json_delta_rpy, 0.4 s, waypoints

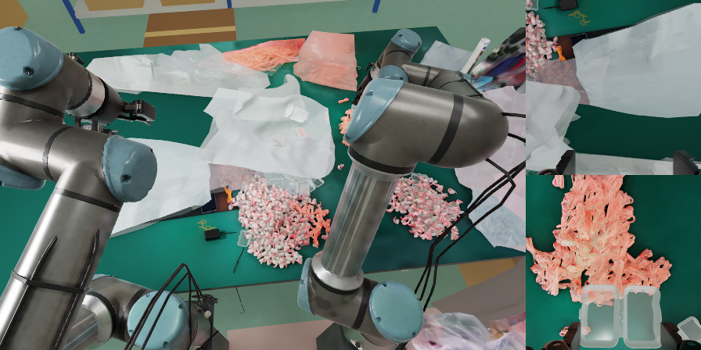R 683 -321 120, 10 24 -97, -97 22 -5, 73. L 373 309 436, 49 0 -87, 2 100 1, 87. Camera -114 24 934, 55 -1 -83, -4 -100 -2

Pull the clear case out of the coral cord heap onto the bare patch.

{"right": {"position": {"x": -87.3, "y": 6.2, "z": -55.5}, "rotation": {"roll": -19.8, "pitch": 6.3, "yaw": 2.5}, "grip": 0.38}}
